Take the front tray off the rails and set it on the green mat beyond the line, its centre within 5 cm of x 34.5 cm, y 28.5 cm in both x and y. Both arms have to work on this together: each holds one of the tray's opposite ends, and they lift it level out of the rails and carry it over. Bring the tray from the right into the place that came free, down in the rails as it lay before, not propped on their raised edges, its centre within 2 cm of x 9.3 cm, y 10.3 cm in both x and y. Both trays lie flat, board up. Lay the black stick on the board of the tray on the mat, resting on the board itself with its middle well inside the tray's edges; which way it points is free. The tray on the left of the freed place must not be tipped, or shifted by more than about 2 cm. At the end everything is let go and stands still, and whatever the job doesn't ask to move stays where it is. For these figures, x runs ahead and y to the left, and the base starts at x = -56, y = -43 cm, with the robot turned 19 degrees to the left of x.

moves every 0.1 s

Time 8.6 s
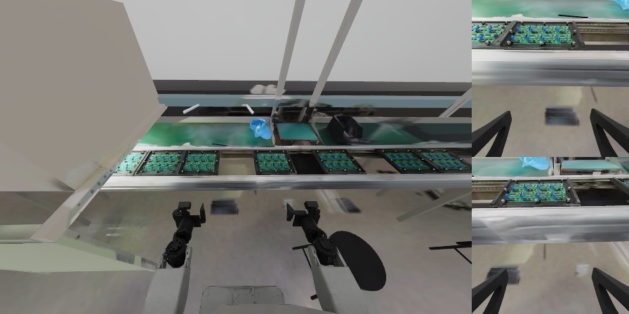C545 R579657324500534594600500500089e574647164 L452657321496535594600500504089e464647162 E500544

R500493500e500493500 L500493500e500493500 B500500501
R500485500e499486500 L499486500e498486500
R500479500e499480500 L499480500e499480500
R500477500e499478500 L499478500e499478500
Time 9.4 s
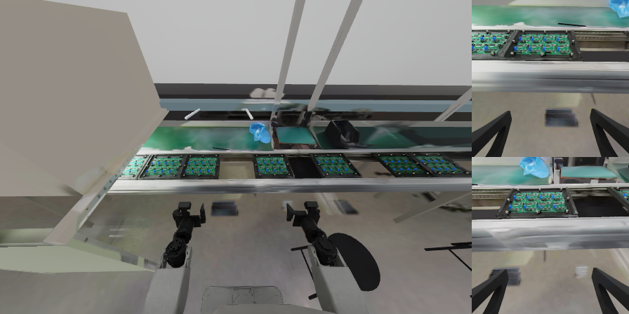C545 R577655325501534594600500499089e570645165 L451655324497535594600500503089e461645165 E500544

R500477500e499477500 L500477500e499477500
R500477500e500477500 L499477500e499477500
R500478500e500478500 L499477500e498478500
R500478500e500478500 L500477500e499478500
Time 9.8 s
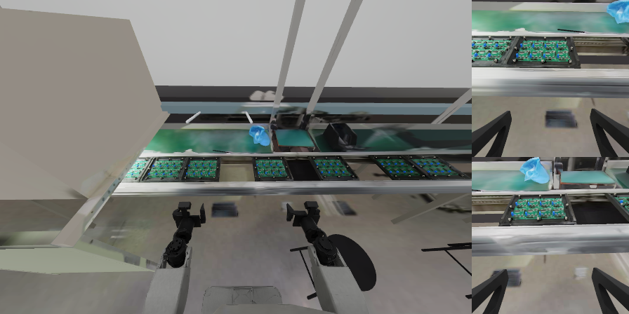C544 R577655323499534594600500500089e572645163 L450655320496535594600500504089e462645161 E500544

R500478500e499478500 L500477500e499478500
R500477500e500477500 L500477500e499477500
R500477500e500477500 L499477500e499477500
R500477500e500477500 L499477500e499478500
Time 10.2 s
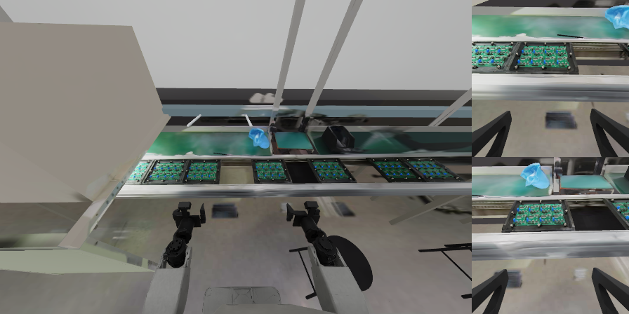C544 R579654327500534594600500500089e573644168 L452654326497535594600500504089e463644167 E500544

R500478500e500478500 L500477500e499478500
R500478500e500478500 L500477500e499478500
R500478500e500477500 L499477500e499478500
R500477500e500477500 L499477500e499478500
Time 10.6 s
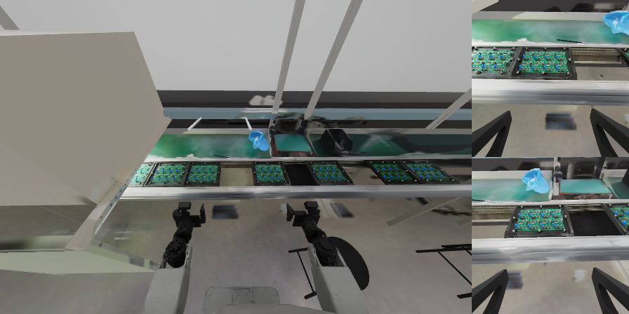C544 R577657327500534594600500500089e571648167 L450658325497535594600500504089e461647166 E500544

R500477500e500477500 L500477500e499478500
R500478500e500477500 L500477500e499478500
R500477499e500477499 L500477500e499478500
R500477499e500477500 L499477500e499478500
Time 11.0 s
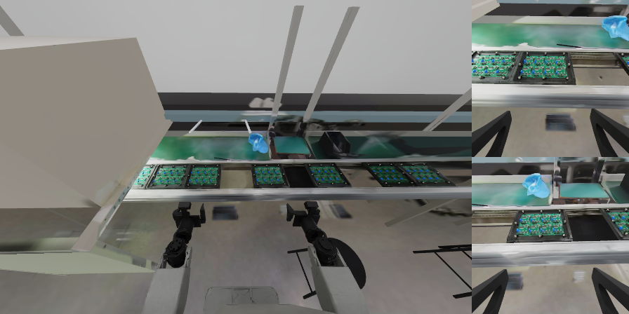C544 R578654329499534594600500501089e575644170 L452654326495535594600500505089e465644167 E500544

R500477500e500477500 L499477500e499478500
R500479500e500480500 L500479500e499480500
R500486500e500487500 L500486501e499487500
R500493500e500493500 L500492501e499493500
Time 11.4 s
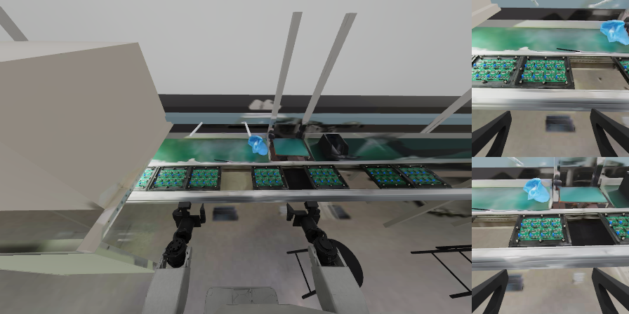C544 R576655328501534594600500499089e569646168 L449655327498535594600500503089e459646168 E500544

R500498500e500497500 L500497500e499497500
Re500498500 Le499498499
Re499498500 Le499498500
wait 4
B504502501
B508505501
B512508501
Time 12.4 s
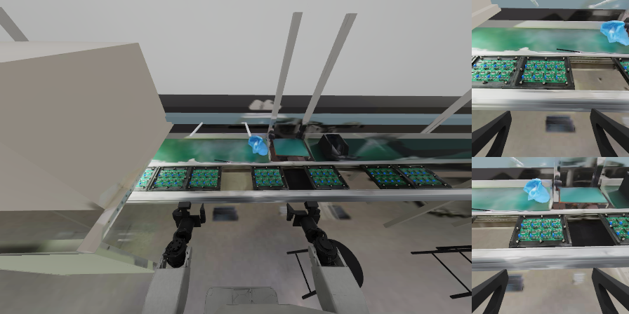C544 R574658325501534594600500499089e567649166 L448659325498535594600500503089e457649166 E500544

B515510501
B516511501
B517512501
B517512500
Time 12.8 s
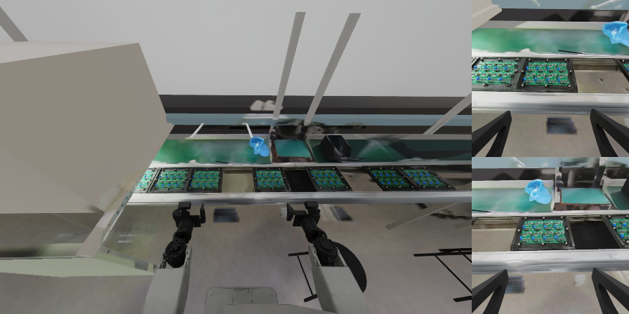C544 R572653327501534594600500499089e566644168 L446654327497535594600500503089e456644167 E500544

B517512500
B517512501
B517511501
B517511501
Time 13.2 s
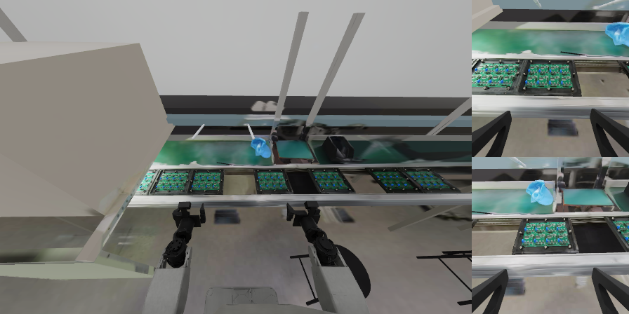C544 R576653326501534594600500499089e569644167 L450654326498535594600500503089e459644167 E500544

B517511501
B516512501
B516512501
B516512500
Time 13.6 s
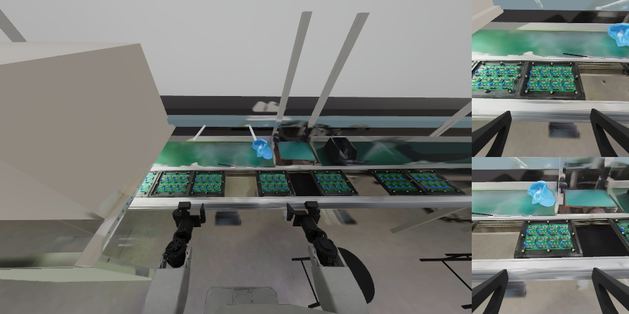C544 R577654329498534594600500502089e575645169 L450654324495535594600500506089e465644165 E500544

B517512500
B517512501
B517512501
B517512501
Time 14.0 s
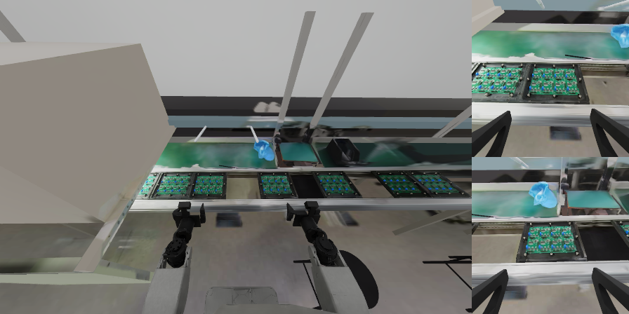C544 R577656329500534594600500500089e571647169 L450656327497535594600500504089e461646168 E500544

B517512501
B517511501
B517511501
B516511500
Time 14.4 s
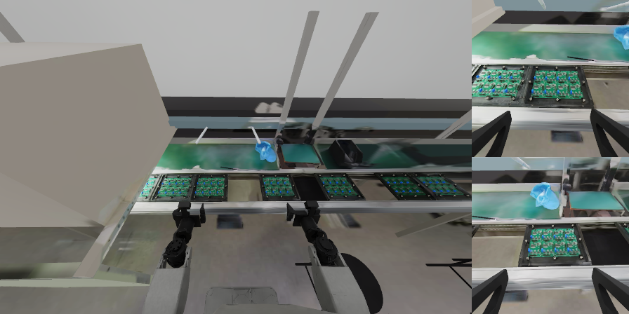C544 R575649325501534594600500499089e567640165 L448650325498535594600500503089e457640165 E500544

B516512500
B516512501
B517512501
B517512501
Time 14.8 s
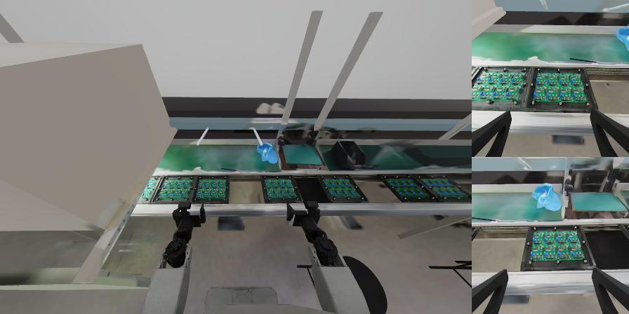C544 R578653326501534594600500499089e571644167 L452654326497535594600500503089e462644167 E500544

B517512501
B517512501
B517512500
B517511500
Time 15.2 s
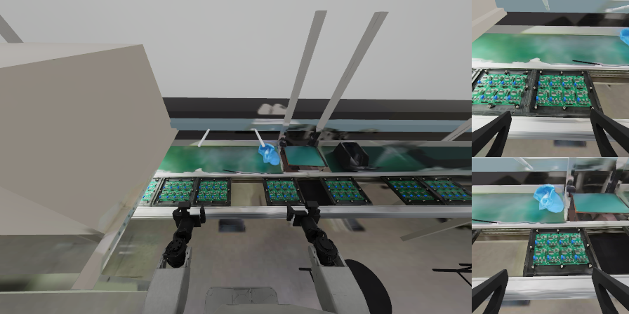C544 R576657327500534594600500499089e570648167 L450658326497535594600500503089e460648166 E500544

B517511501
B516511501
B516512501
B516512500
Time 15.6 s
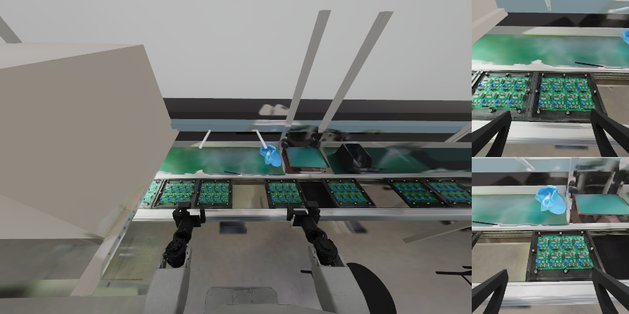C545 R580656322500534594600500499089e574647163 L453657321497535594600500503089e464647162 E500544

B517512500
B517512501
B517512501
B517512501
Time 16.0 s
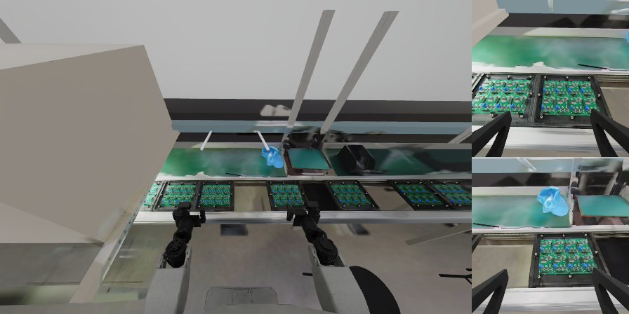C545 R580658327500534594600500500089e574649168 L453659325497535594600500504089e464649166 E500544

B517511501
B517511501
B517511501
B517512500
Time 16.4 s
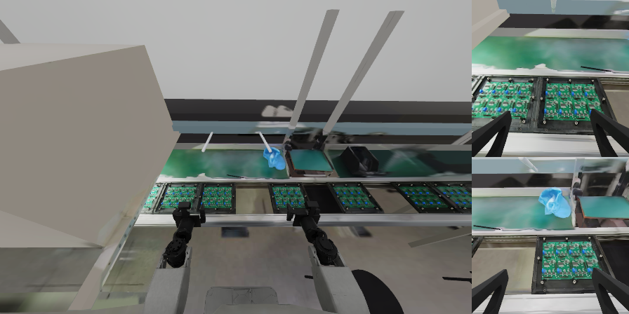C544 R577655328500534594600500500089e571646168 L450656326497535594600500504089e461646167 E500544

B516512500
B516512501
B516512501
B517512501
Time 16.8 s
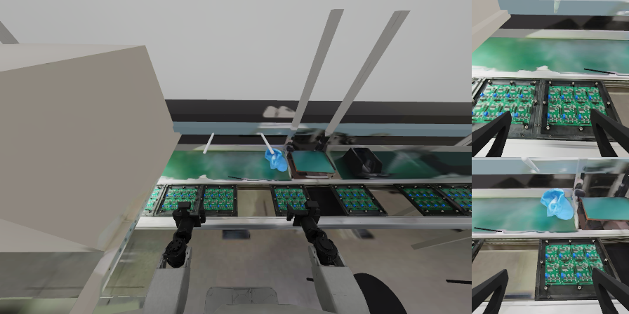C544 R577654328501534594600500499089e570645168 L451655327497535594600500503089e460645168 E500544

B517512500
B517512501
B517512501
B517511501
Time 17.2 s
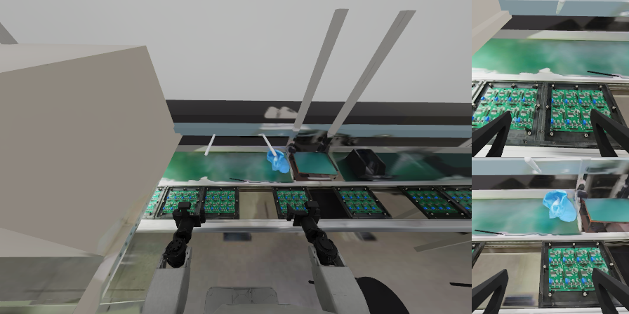C545 R577657325501534594600500499089e570648166 L450657324497535594600500503089e460647165 E500544

B517511501
B517511501
B516512500
B516512500
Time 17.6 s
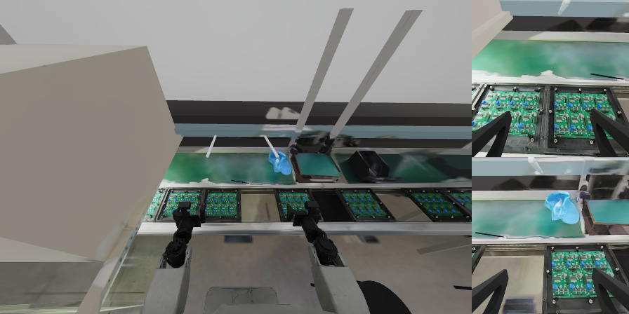C543 R577654330499534594600500501089e573645170 L450654327496535594600500505089e463644168 E500544

B516512501
B517512501
B517512501
B517512501
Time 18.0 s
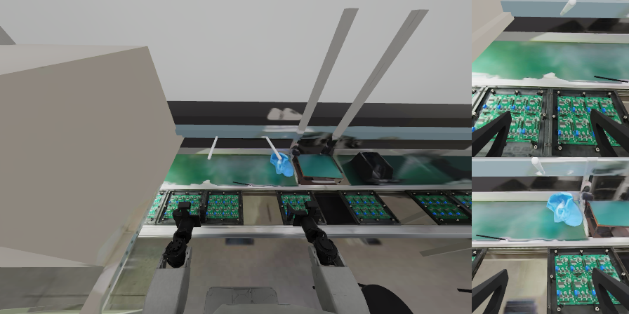C544 R577650330501534594600500499089e570641171 L451651329497535594600500503089e461641170 E500544

B517511500
B517511500
B517511501
B517512501
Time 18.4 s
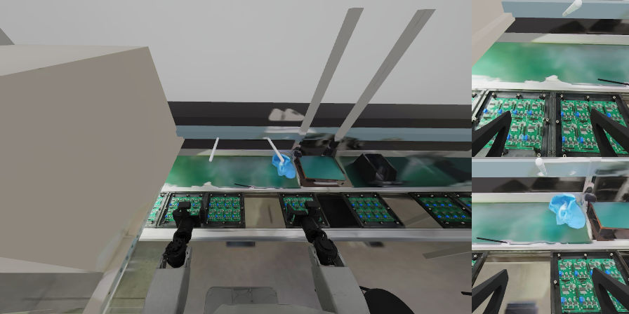C545 R577656325501534594600500499089e570647165 L451657325498535594600500503089e460647165 E500544

B517512501
B516512501
B516512500
B516512501
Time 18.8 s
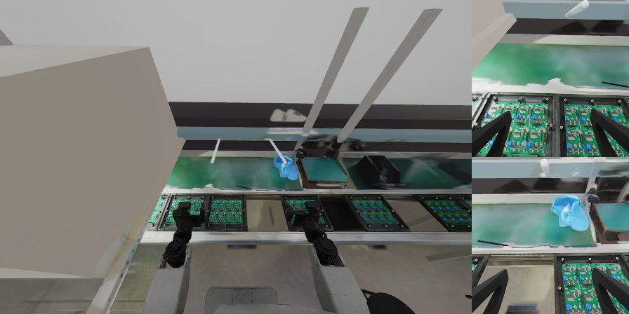C544 R577654328501534594600500499089e570645168 L451655327497535594600500503089e460645168 E500544

B517512501
B517511501
B517511500
B517511500
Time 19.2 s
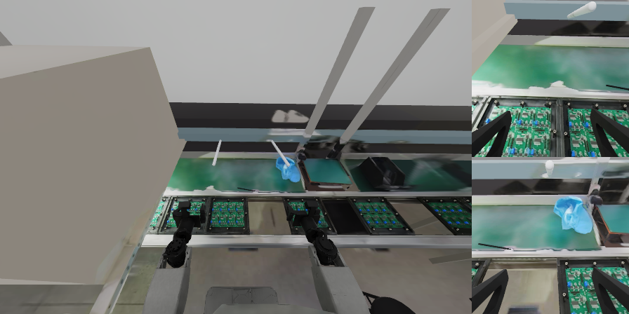C544 R578655328500534594600500500089e572646168 L451655326497535594600500504089e462645167 E500544

B517512501
B517512501
B517512501
B517512501
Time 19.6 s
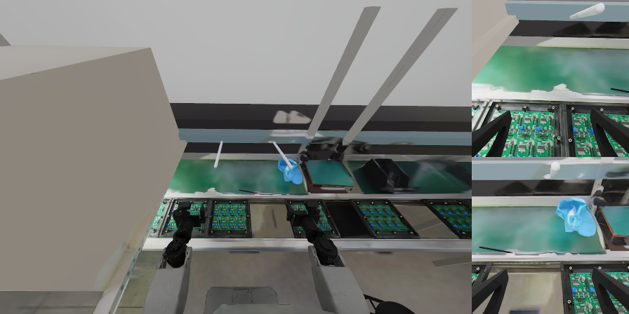C545 R580655326500534594600500500089e574646167 L453656325497535594600500504089e464646166 E500544

B516512500
B516512501
B516512501
B517511501
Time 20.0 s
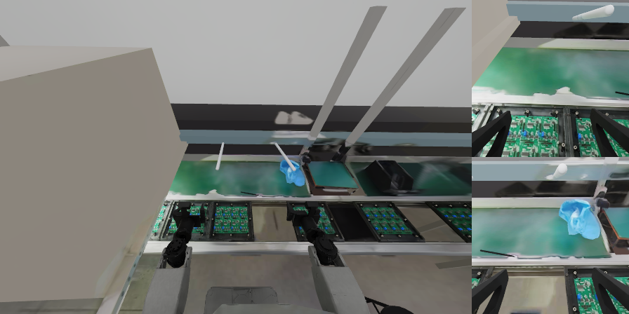C545 R576654321501534594600500499089e569645162 L450655320497535594600500503089e459645161 E500544

B517511501
B517511500
B517512500
B512509501
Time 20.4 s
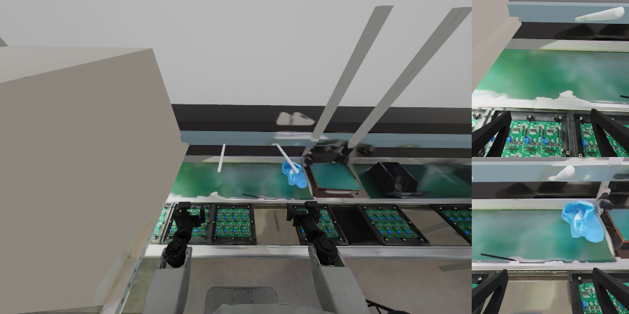C543 R576655329499534594600500501089e571646170 L449655327496535594600500505089e461645168 E500544

B508507501
B504504500
hold
hold
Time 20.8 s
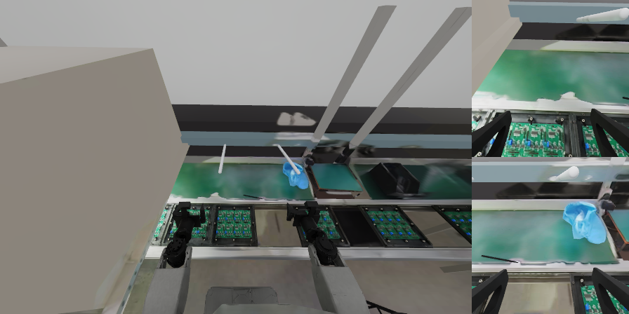C544 R576654326500534594600500500089e570645166 L449655324497535594600500504089e460645165 E500544

hold
R496502498499500500500 L503504500499500500500
R492506497498500500500 L506509500497500500500
R484515493496500500490 L512519499494500500487
R476522489493500500490 L518527499492501500488e497500503
R469532485490500501484e494494490 L524536499490501500480e498502506
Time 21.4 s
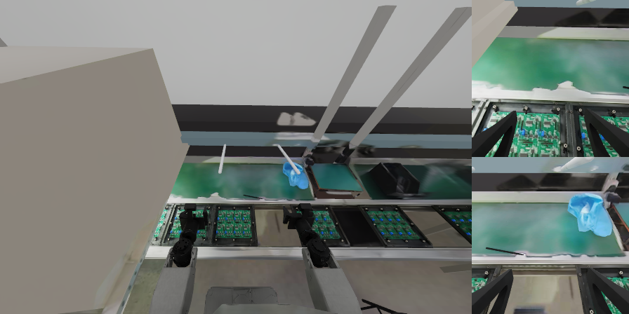C544 R569660323501539592600500499077e567645164 L455664323497543590600500504073e461645166 E500544

R466536483490500501490e495494490 L527542500488502500487
R463538482490499500484 L528545499487502500478
R464539481489500500490 L528544500487501500486
R462538481489500500483 L529543500487501500479
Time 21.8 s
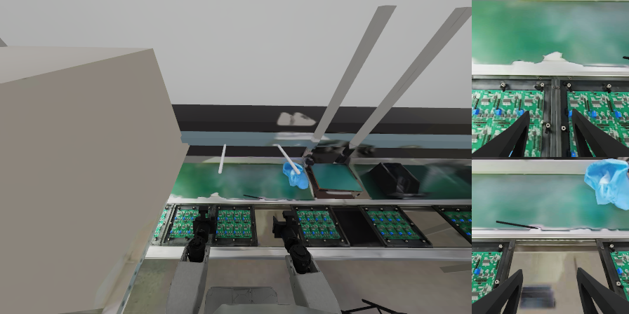C544 R555675316500552586600500500055e564643162 L465683322499559581600501501045e463647169 E500544

R460537482489500501489e490497497 L530542501487501500487e506505517
R477523489493500500484e507500500 L517524502493500500485e500503512
R493508496497500500490e518501502 L506506503499501499492e498501505
R507500500500500498494e524502504 L496497502e498499501
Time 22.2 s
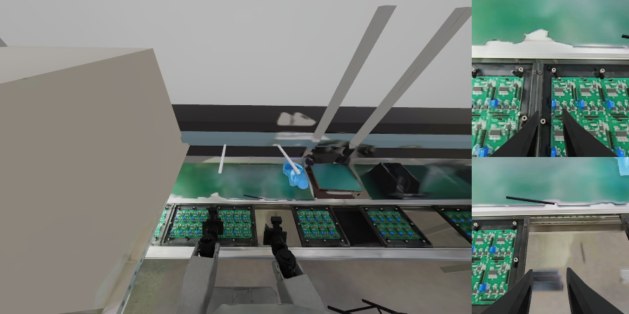C544 R546684312500559580600501499036e563643161 L473692322500566575600500501026e465648173 E500544

R489511495497499499500 L504509500497500501500
R485512494496499500500e506501503 L508509500497500500500e504500505
R488508496e511501504 L504505500e502500503
Re520502506 L502498502e500500502
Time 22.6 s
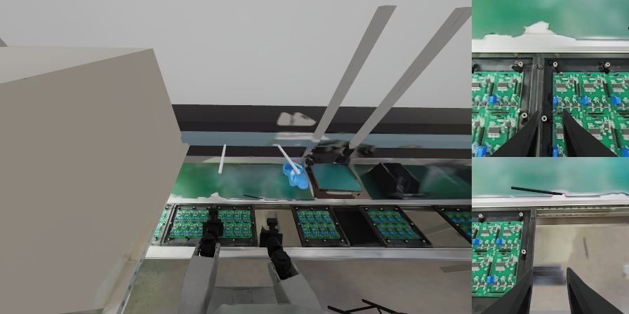C544 R541688310499563578600502500035e567643162 L473695322499568573600501501026e465648174 E500544

R506497503e523502507 L500497502e500499501
R503498502e523501506 L500497502e500499501
R499497501e521501507 L501498501e500499501
R484513494496500500500 L508509501497501500500
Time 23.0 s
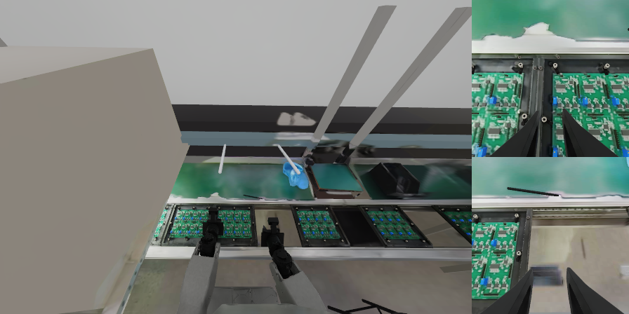C544 R542688310500563578600501500035e574644164 L473695322499568573600501501026e465649174 E500544

R486513494496500499492e507501506 L507510500497501500500e501501505
R490509496498500500492e514501507 L506505500e501500504
R499501499e523501508 Le500499500
R507499501e527500510 Le500499500
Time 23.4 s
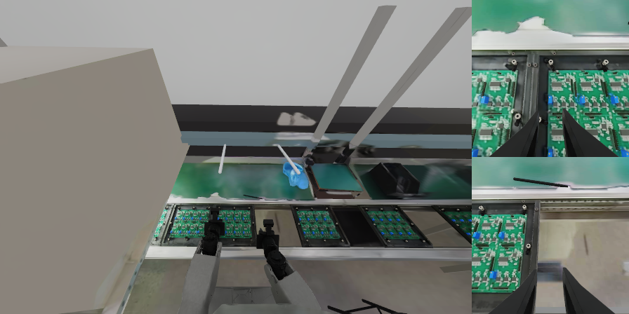C544 R538691308500565576600501500027e577645166 L475697322500570572600501500026e465649175 E500544

R493511495497500499500 L502503499499500500500
R489511494497500500500e509501508 L502503499e499500502
R491507495e513501509 L502501500e498500502
Re522500511 Le499500502
